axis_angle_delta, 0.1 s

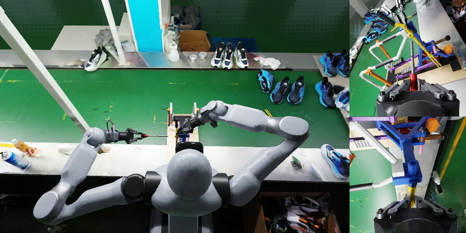R 357 46 291, -12 71 -69, -99 -2 14, 10. L 345 243 270, 32 -76 -57, -88 -1 -48, 17. Camera -192 33 1330, 54 2 -84, 3 -100 -1

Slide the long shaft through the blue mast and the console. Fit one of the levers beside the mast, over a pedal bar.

right rotation: 0.83 0.18 0.53 0.1; gripper: 0.0
left position: 0.2 -1.2 -0.1; rotation: 0.14 0.09 0.99 0.1; gripper: 0.0
